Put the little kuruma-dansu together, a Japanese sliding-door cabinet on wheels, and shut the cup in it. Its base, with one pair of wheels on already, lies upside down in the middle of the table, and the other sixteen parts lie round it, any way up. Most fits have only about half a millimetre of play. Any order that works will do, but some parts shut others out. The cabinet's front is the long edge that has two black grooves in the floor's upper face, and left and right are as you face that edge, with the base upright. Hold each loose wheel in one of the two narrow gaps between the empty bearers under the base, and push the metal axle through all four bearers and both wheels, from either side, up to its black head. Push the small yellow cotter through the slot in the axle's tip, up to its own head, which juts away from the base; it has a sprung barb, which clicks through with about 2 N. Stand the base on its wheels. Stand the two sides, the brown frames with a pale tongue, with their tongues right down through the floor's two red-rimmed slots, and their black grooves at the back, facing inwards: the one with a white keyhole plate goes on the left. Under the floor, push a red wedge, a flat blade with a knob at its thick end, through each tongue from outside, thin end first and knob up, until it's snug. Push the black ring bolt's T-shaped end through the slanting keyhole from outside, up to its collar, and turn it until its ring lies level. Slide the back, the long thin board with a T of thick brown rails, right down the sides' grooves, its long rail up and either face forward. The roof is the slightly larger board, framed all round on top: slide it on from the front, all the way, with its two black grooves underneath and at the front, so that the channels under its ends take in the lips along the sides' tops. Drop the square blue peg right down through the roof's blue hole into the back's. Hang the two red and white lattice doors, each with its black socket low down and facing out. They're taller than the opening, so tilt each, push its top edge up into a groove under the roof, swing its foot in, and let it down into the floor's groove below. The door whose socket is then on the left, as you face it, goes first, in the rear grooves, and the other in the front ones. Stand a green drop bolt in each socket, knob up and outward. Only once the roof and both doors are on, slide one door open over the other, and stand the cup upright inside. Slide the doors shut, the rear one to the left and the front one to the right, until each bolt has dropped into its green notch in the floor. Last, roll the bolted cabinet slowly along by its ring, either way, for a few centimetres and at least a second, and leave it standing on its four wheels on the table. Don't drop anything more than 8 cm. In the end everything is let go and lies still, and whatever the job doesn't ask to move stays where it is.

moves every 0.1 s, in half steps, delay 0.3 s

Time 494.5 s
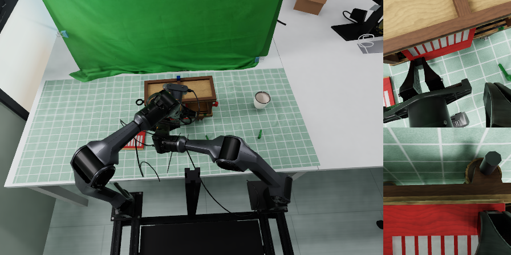C561 R472716378493560580400500491014 L493684365513591539597496477000

R500492500506500500490
R498492502508500501490
R498490504508500501490
R498494502
R498494500
R498494500
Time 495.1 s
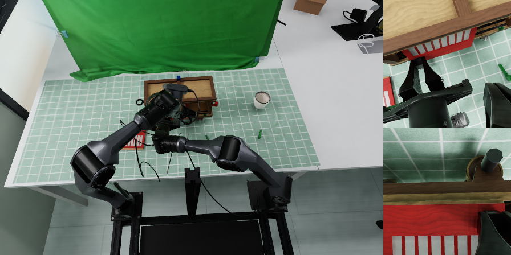C561 R472715379493558581400500492014 L493684365513591539597496477000

R498494500
R500494500
R500494500
R500494500
R502496500
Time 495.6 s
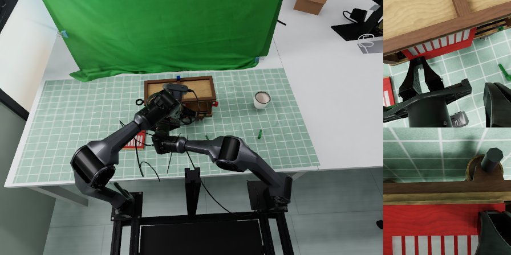C561 R472715379493558581400500492014 L493684365513591539597496477000

R502496500
R502496500
R502496500
R502496500
hold
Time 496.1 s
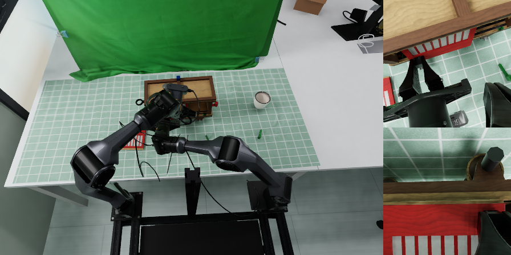C561 R472715379493557582400500492014 L493684365513591539597496477000

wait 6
R500494500502498502490
R500488502506498502490
R498490506510498503490
R495494508512500503490
R493496510516498503490
R491498509518498503490
R491498511518498501490
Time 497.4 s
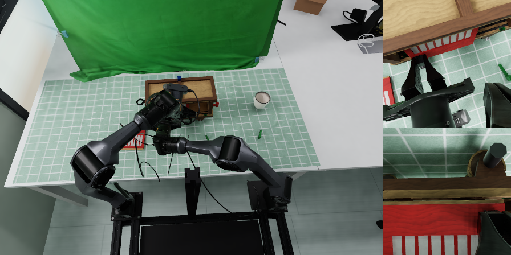C561 R473714379494554584400500492014 L493684365513591539597496477000

R491496511518498501490
R491496509516498501490
R493498510514498501490
R493498510514498501490
R493498510512498501490
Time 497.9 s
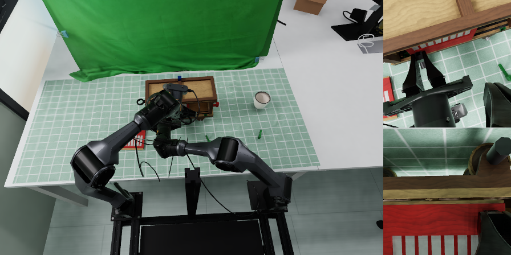C561 R473715382493545589400500492014 L493684365513591539597496477000

R493502508510498501490
R494506506506498500490
R494510504
R494512502
R494512504504498500490
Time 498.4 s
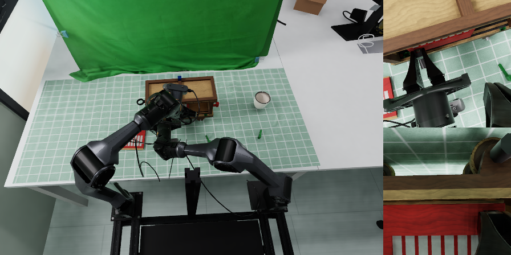C561 R473715383493539592400500492014 L493684365513591539597496477000

R494514506506498500490
R496514506508500501490
R496514506508500501490
R496514506508500501490
R496514506506500500490
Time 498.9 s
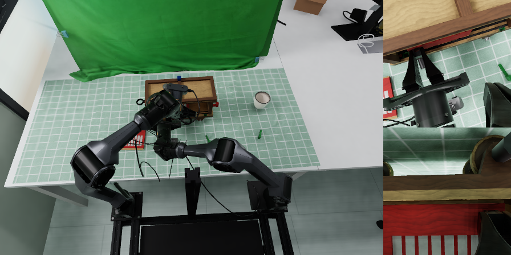C561 R472715384492536593400500492014 L493684365513591539597496477000

R496514502
R496514498498498500490
R496512498494498500490
R496512496492498499490
R496512496492498499490
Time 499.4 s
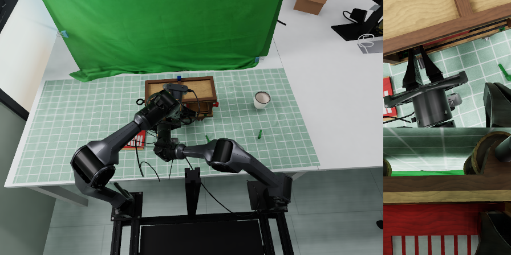C561 R472716385492531595400500492014 L493684365513591539597496477000

R496512496494498500490
R494512496494498500490
R494512496
R494512498
R494510498
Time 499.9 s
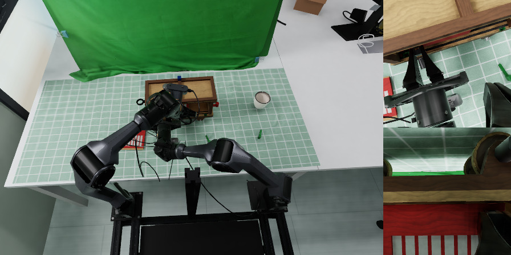C561 R472716385493532594400500492014 L493684365513591539597496477000

R494508498
R496508498
R498508498
R498508500
R498506500
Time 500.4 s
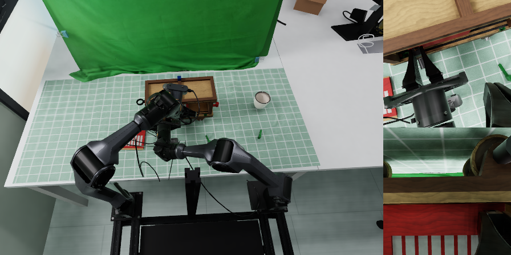C561 R472716384492533594400501492014 L493684365513591539597496477000

R498506500
R500506498
R500506498
R500506500
R500506500
R500506500
R500506500
R500506500
R500504500
R500504500
R500504500
hold
R500504498
hold
R500504500500500500514
R502504500500500500514
R500502500500500500511
R502492500
R504488502
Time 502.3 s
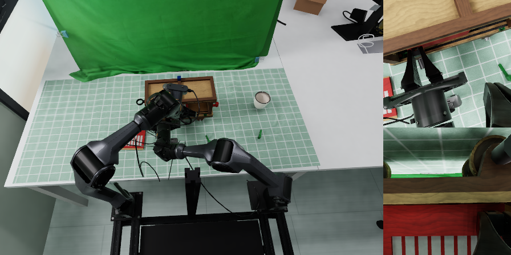C561 R471717384492535593400500491026 L493684365513591539597496477000

R504488502
R504490502
R504490500
R504490500
R504490502
R504494500
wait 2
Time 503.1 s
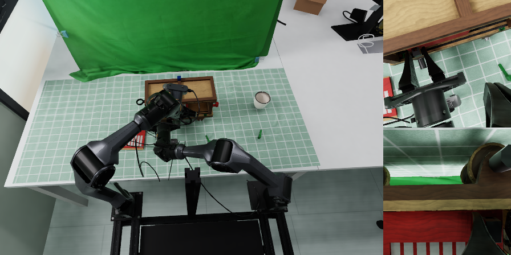C561 R471717384492535593400500491027 L493684365513591539597496477000

hold
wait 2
R502490470
R505480440
R536470445494508502500
R571468461488516501500
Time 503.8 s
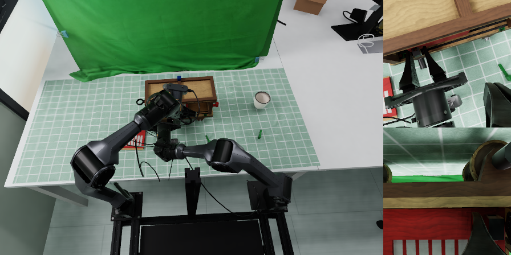C561 R472717384492534594400501492027 L493684365513591539597496477000

R609474492484524501500
R633480514482530501500
R643486519480532502500
R647490515480532502500
R646496505480532502500
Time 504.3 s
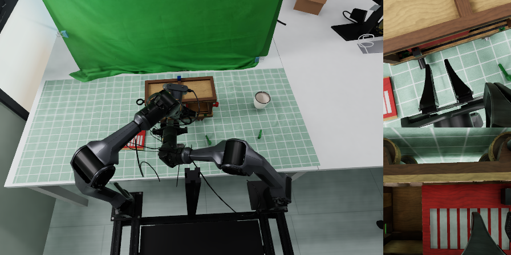C561 R486709376500539592400501500027 L493684365513591539597496477000

R645500497480532502500
R643504489478532504500
R642506483478532504500
R640508475479532506500
R639512471479532508500
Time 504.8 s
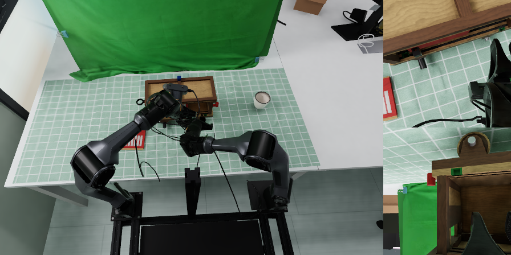C561 R514706377518549585402501520027 L493684365513591539597496477000

R635514462479534510500
R632518456479536514500
R626520448478538520500
R625522443478542524500
R618524433480546531500
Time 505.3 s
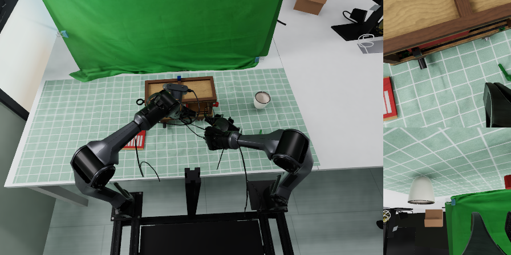C561 R547705371536561570411500546027 L493684365513591539597496477000

R610526426481550537500
R592526423483552543500
R576524422486556547500
R554520428490554549500
R537516435494554552500
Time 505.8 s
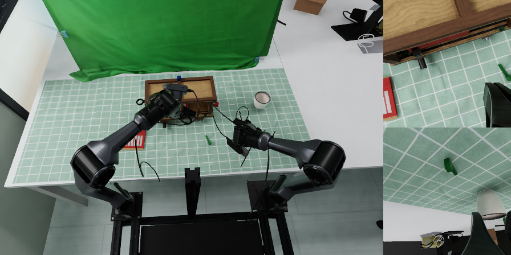C561 R574707357543576548434491575027 L493684365513591539597496477000

R518510447500552554500
R505504456504550556500
R490494469510548557500
R484488479514548557500
R477480490516548557500
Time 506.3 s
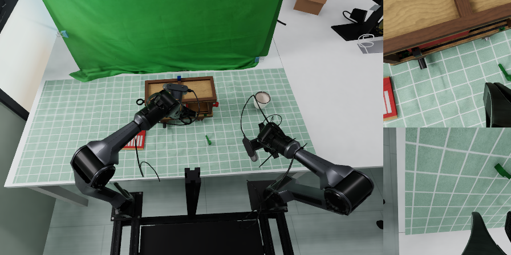C561 R585709344533589531471478593027 L493684365513591539597496477000

R474476498518548558500
R471468508520548558500
R471462518524548558500
R472454530526550556500
R475446540526550556500
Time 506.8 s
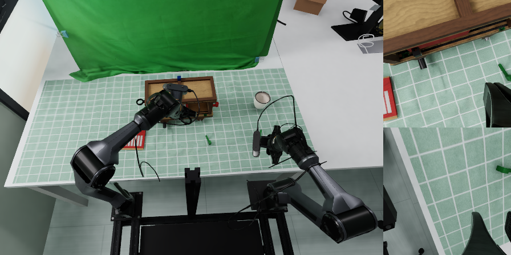C561 R583705338507595531522468592027 L493684365513591539597496477000

R482438551528550554500
R487430561530550554500
R498426572530552552500
R510422579530552552500
R528422584530554550500
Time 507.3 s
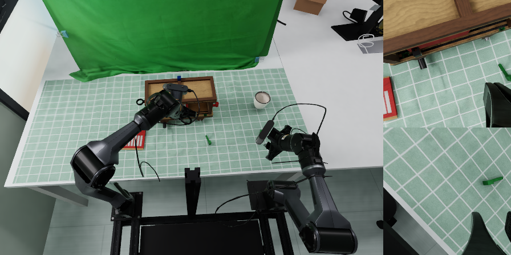C561 R579697342487588545565473571027 L493684365513591539597496477000

R541424589528554550500
R550432584527548542500
R554440576523542536500
R540460553516528521500 L474520498494508498514
R525474534511516511500 L446540494488516495508
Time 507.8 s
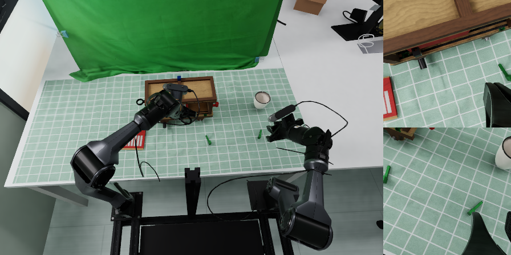C561 R583684355478573565592493539027 L493684365513591539597496477000

R516484523508508505500 L426556492489522487509
R515486519506506502500 L421556490491522481500
R513486519506506500500 L422550498500518476510
R513488517506506500500 L423546504508514475507
R511490515504504500500 L421540512518506475510
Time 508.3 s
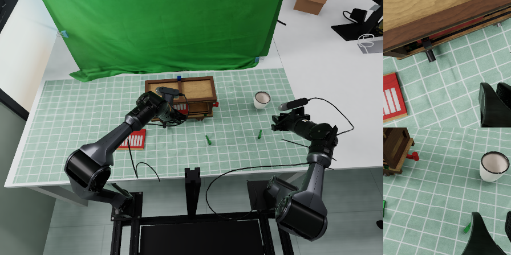C561 R586681360479568570595500530027 L483691364518593531595492470011

R505494508 L416536518524498478508
R504496504 L404532523529490484512
L396532526533482491509
L382534521530474500510
L375536514525470510506
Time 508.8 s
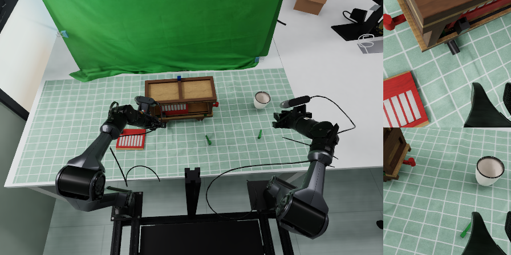C561 R588679362480567572596499528027 L465703364534588534591479464027

L370540498515466519500
L369544486508462525500
L368544472500460530500
L369544462493460534500
L373536458491462535500
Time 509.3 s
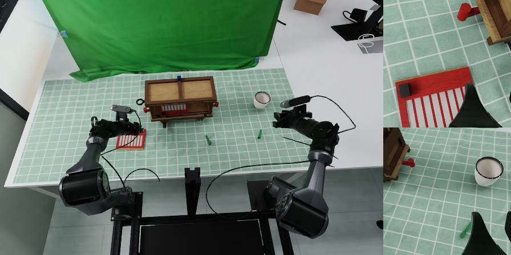C561 R588679362480567572596499528027 L438713366520583552597489481038

L379528459493462536500
L394514468497466534500
L406506477502470530500
L423496490508476525500
L436492499514482521500
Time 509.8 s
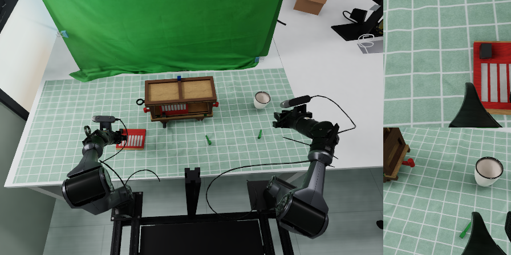C561 R588679362480567572596499528027 L413720358486587548599513506038

L463480533533496515500
L485468565550508508500
L515472567546516498500
L536480553535518489500
L552498530517518481500
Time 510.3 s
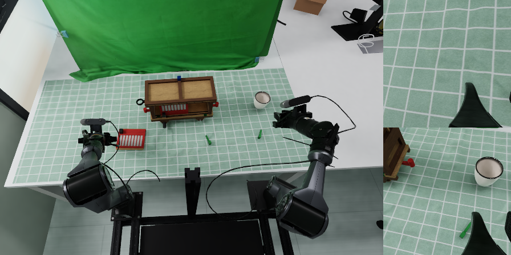C561 R588679362480567572596499528027 L402718359469578555595526517038

L557512514506518476500
L562524501496518474500
L565530491490520473500
L564536479484518473500
L560540471480516474500
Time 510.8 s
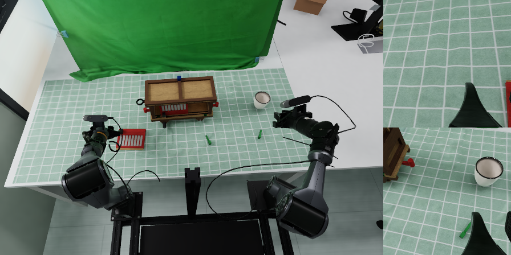C561 R588679362480567572596499528027 L408716368482568571598516510038

L542530477485510481500
L523518484491504487500
L513510491496502494500
L506506494
L504506494
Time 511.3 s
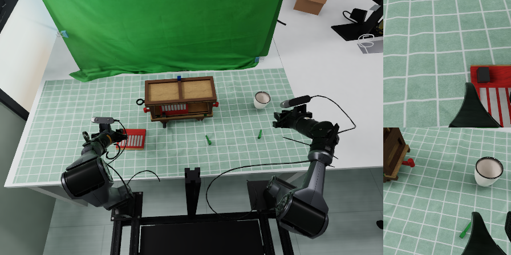C561 R588679362480567572596499528027 L419721365500576565600502497038

L504506494
L504506496
L502502498
hold
hold
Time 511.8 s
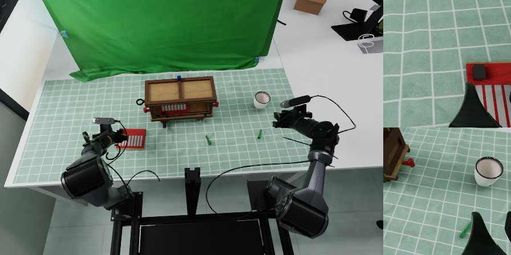C561 R588679362480567572596499528027 L419722365501576565600501497038

hold
L501516514
L500530526
L498524524
L498520528
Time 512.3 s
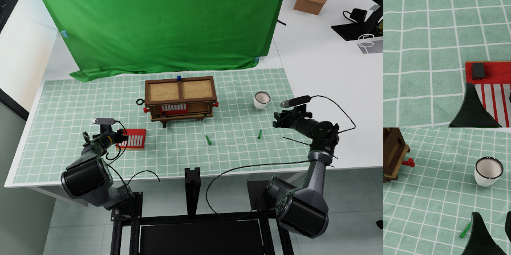C561 R588679362480567572596499528027 L419722365502576564600500498038

L498518530
L498520532
L498512526
L500506524
L502504522
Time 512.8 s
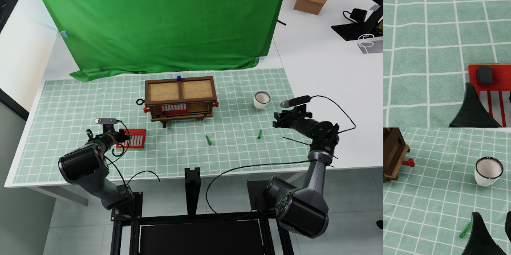C561 R588679362480567572596499528027 L419729368502578563600499498038

L502504522
L502504520
L502502520
L500502520
L500500520
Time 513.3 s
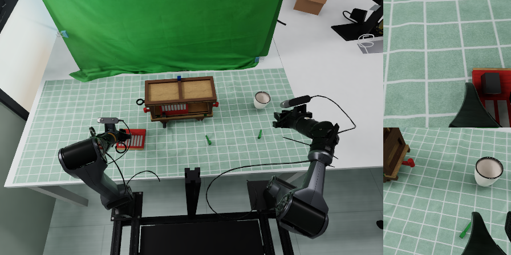C561 R588679362480567572596499528027 L419732371501578563600499499038

L501500518
L503496514
L503494512
L501492512
L501494510
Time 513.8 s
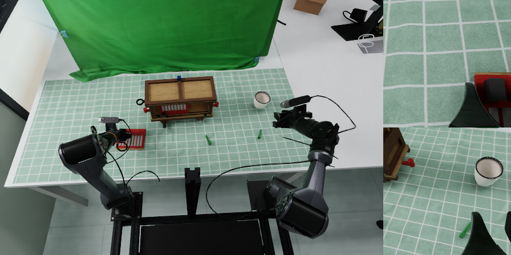C561 R588679362480567572596499528027 L419734372501578563600499499038

L501494510
L501494508
L502496506
hold
hold
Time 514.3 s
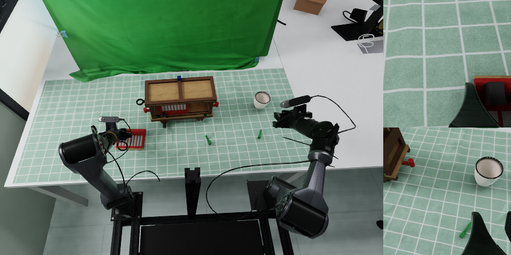C561 R588679362480567572596499528027 L420734373501577564600500498038

hold
hold
L500500500500498498461
L500500500500498498461
L500500500500498498476
L500500500500500500486
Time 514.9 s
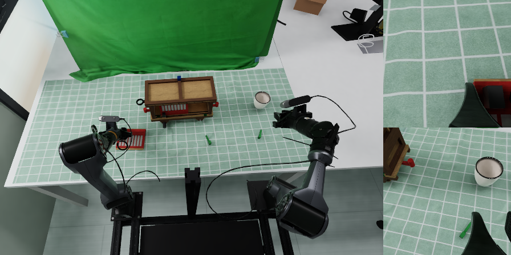C561 R588679362480567572596499528027 L420733374501577564600500498024

L500500500500500500486
L500500500500500500486
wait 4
R471508516499488510495 L502480500
R441516532498474520495 L504460500500502498490
R406522543498462530490 L504448498
R384524549497456536492 L498446496
R372528544495456538491 L469426510505492512490
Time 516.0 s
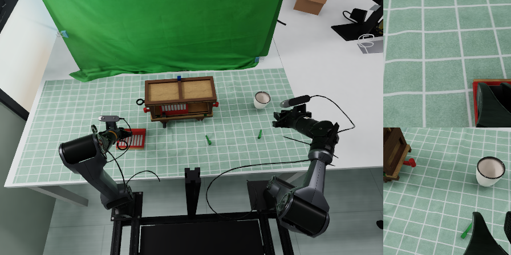C561 R586680363476567571595502530024 L420732374502577564600498499014

R369528540495458538494 L442406526514484521490
R371530532493462536494 L423386536524478526490
R373532528493466534500 L419380536526476528490
R390530522494472530495 L416374528528474528490
R407526515494478524500 L416370522528472528490
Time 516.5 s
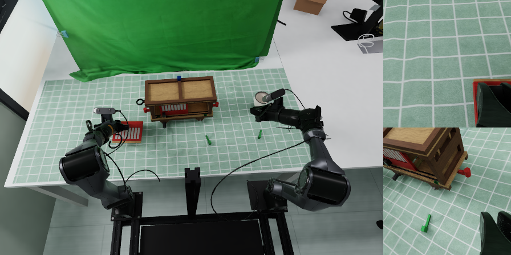C561 R563687372441560554579527556008 L417718378498573569600502500014

R441512507499488514500 L419366512530472528490
R470502502501494508500 L421362504530470526490
R488496501 L424360492530470524490
R494498500 L425358484530468524490
R494498498 L432358475531468520490
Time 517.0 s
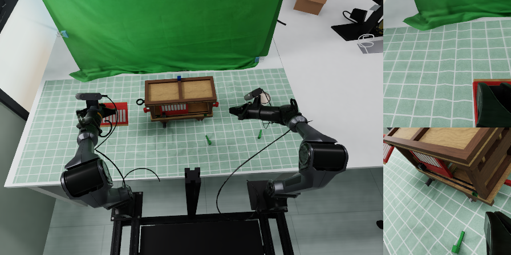C561 R544694376424551541563542565000 L404693385477555580597517517014

R494498498 L436358469533468521490
R494498498 L441358459533468519490
R496498498 L444356452533468519490
L448354442531468518490
L453356434531468516490
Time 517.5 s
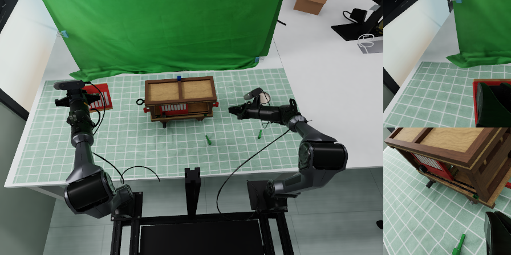C561 R544693376424550541563542565000 L391663384455531583589523539014

L460360423531468514490
L462364417531466512490
L469368409531468510490
L475370404529468510490
L484376396529470508490
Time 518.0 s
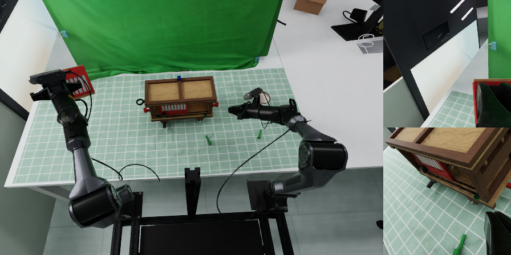C561 R544693376423550541562542566000 L385638375440511579579521557014

L490380393528470506490
L505386390526474504490
L515390389524478502490
L544420427506496502490
L567446465490510501490
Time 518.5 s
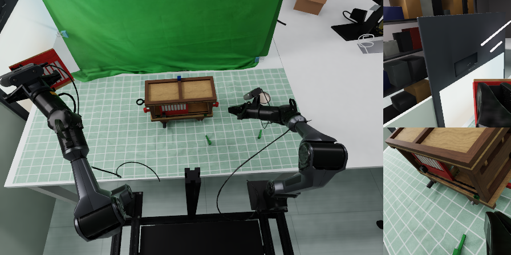C561 R544693376423550541562542566000 L381613359427492567566512574014

L579494520472524504490
L580528556459530507490
L580548576457534511490
L582554581457534515490
L584562583459534517490
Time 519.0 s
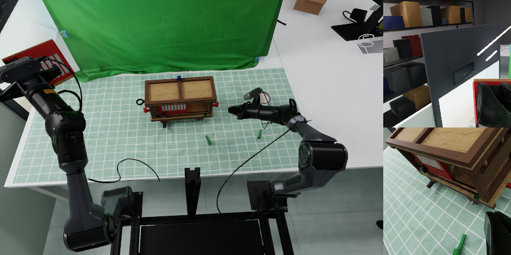C561 R544693376423550541562542566000 L394600353431491572571514569014

L588566579460534519490
L593566571464534521490
L595570568464534523490
L600574560466534523490
L602574554468534526490
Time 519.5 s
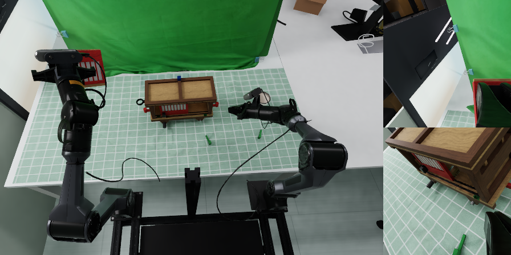C561 R544693376423550541562542566000 L416613372457510590584540536014

L605576546468536526490
L607578540470536528490
L610578531472538530490
L612578525474538530490
L615576517478540530490
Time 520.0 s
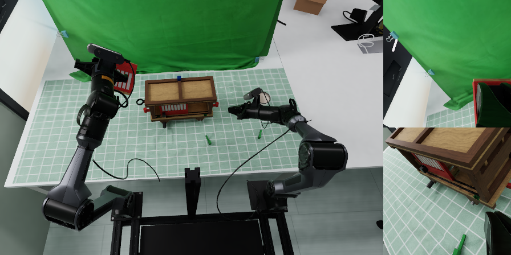C561 R544693376423550541562543566000 L439628383480526595581558502014

L615576511480540531490
L616576501479542533490
L617578495481542535490
L615580487483542535490
L614580481485544535490
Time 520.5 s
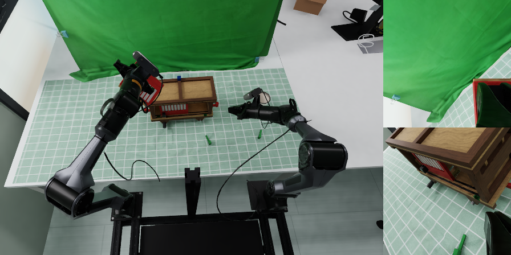C561 R544693376423550541562543566000 L461642387498539592566570472014

L610580472485544537490
L607580468487546539490
L603582460489546539490
L600586456489546541490
L596588449491548543490
